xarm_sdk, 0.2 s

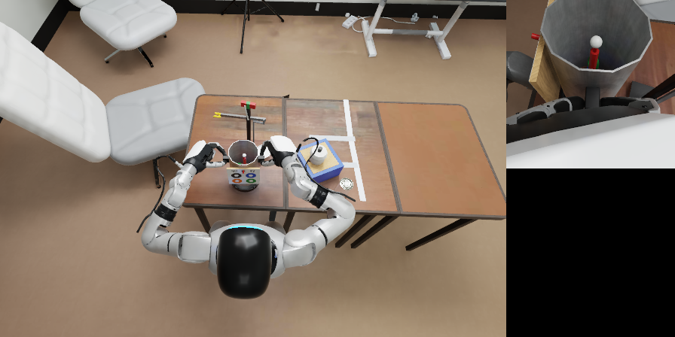R 372 -37 164, -1 67 -74, 99 8 7, 16, tips -19 121 166, -20 148 171, -20 111 95, -39 113 88, -57 125 83. L 368 102 167, 11 -86 -50, 99 9 5, 16, tips 5 121 167, 5 149 170, 13 112 98, 34 115 95, 53 125 92. Camera -173 -20 1067, 49 1 -87, 4 -100 0
right.set_servo_cartesian([372.2, -37.4, 164.2, 174.9, -42.0, 98.0])
right.set_gripper_position(131)
right.move_thumb(-19.0, 121.5, 166.2)
right.move_index(-20.2, 147.8, 171.1)
right.move_middle(-19.9, 111.3, 94.6)
right.move_ring(-39.5, 113.5, 88.4)
right.move_little(-57.4, 124.9, 83.5)
left.set_servo_cartesian([368.1, 102.3, 166.6, 174.2, 59.8, 90.5])
left.set_gripper_position(135)
left.move_thumb(5.3, 120.7, 167.2)
left.move_index(4.9, 148.8, 169.8)
left.move_middle(13.4, 112.2, 97.6)
left.move_ring(33.7, 114.5, 94.8)
left.move_little(53.0, 124.6, 92.0)

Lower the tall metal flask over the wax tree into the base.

right.set_servo_cartesian([374.1, -39.4, 155.2, 174.9, -41.8, 97.6])
right.set_gripper_position(0)
right.move_thumb(-19.0, 120.7, 166.6)
right.move_index(-20.2, 147.2, 170.8)
right.move_little(-57.4, 125.0, 83.3)
left.set_servo_cartesian([368.3, 100.1, 157.0, 174.1, 59.5, 90.2])
left.set_gripper_position(0)
left.move_thumb(5.3, 120.5, 167.3)
left.move_index(4.8, 148.1, 169.5)
